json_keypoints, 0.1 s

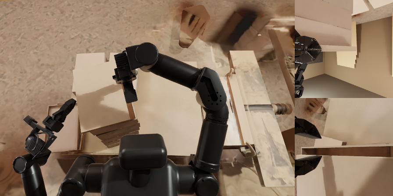R 446 90 555, 33 10 -94, -28 96 1, 46. L 343 357 505, 86 -51 0, 0 1 100, 0. Camera 1 -33 1341, 40 2 -91, 2 -100 -1
{"right": {"points": [405.6, 78.0, 667.7, 454.7, 58.7, 555.0, 436.5, 121.9, 555.4]}, "left": {"points": [240.2, 418.4, 504.4, 343.3, 356.9, 514.7, 343.3, 356.8, 494.7]}}

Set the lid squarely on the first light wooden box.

{"right": {"points": [405.7, 77.9, 667.7, 454.9, 58.3, 555.1, 436.5, 122.1, 555.5]}, "left": {"points": [242.4, 410.6, 504.4, 345.5, 349.2, 514.9, 345.4, 349.0, 494.9]}}
